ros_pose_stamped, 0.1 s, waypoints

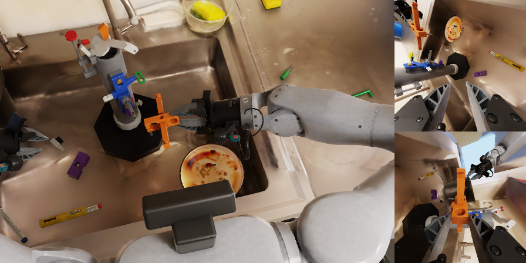R 370 -23 282, 24 95 -20, 27 13 95, 28. L 368 280 290, 28 -54 -79, -52 61 -60, 29. Camera -71 19 1115, 43 -9 -90, -21 -98 0
right_pose: {position: {x: 0.3702, y: -0.0230, z: 0.2818}, orientation: {x: 0.183, y: 0.752, z: 0.634, w: 0.005}}
right_gripper: {position: 0.0280}
left_pose: {position: {x: 0.3679, y: 0.2802, z: 0.2901}, orientation: {x: -0.305, y: 0.896, z: -0.319, w: 0.050}}
left_gripper: {position: 0.0289}

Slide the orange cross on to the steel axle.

right_pose: {position: {x: 0.3538, y: -0.0095, z: 0.3002}, orientation: {x: 0.142, y: 0.709, z: 0.690, w: 0.011}}
right_gripper: {position: 0.0000}
left_pose: {position: {x: 0.3680, y: 0.2802, z: 0.2901}, orientation: {x: -0.305, y: 0.896, z: -0.320, w: 0.050}}
left_gripper: {position: 0.0292}
